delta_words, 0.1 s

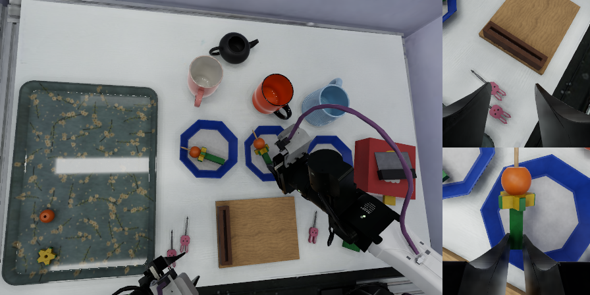R 266 639 62, -36 75 55, 83 0 55, 13. L 57 570 -147, 80 38 46, 56 -18 -81, 48. Camera 708, 21 97 15, 98 -21 0

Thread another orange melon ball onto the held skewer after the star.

R right 6 down 8 near 3 tipnear 1 cw 1 tipright 1 close 13 L down 1 tipnear 1 close 1
